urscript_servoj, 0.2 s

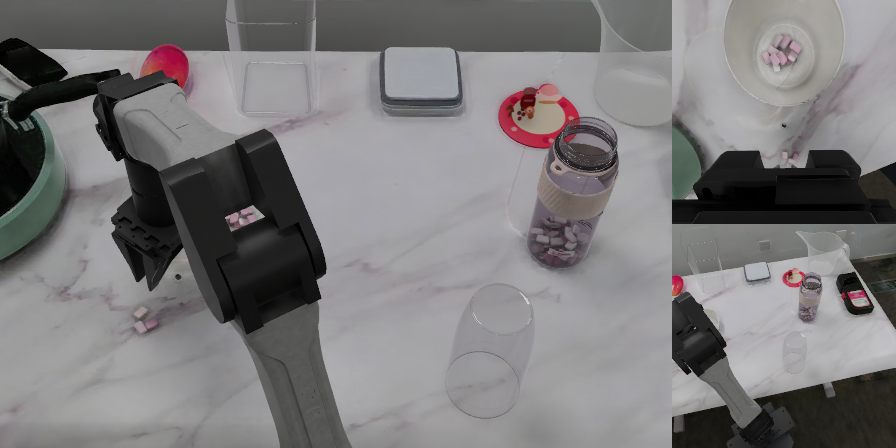R joints 12 117 93 -64 0 67, 366 120 59, 4 1 -100, -82 -57 -4, 17. Camera -285 103 941, 59 -19 -79, -31 -95 0
servoj([0.2096, 2.0475, 1.6303, -1.1118, -0.0024, 1.1675])
rq_move(195)

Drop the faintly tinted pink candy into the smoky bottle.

servoj([0.2182, 2.0628, 1.6261, -1.1063, 0.0003, 1.2036])
rq_move(196)
